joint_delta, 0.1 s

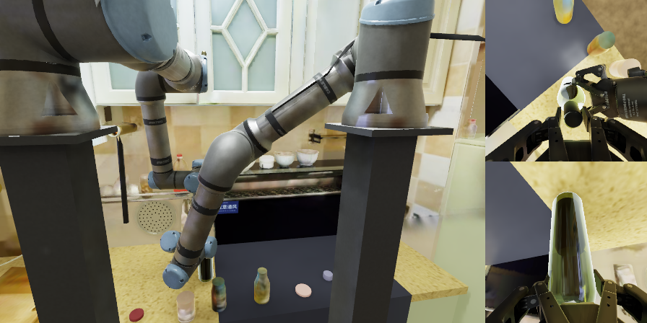R joints -25 -216 -32 -24 36 -88, 569 71 164, 72 -37 -58, 45 89 -1, 68. L joints -100 -183 -75 -11 90 119, 568 69 260, 0 0 -100, -77 63 0, 39. Camera -435 53 815, 96 -16 -23, -16 -99 0

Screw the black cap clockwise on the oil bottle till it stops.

R500500500500500500461 L500500501499500502501
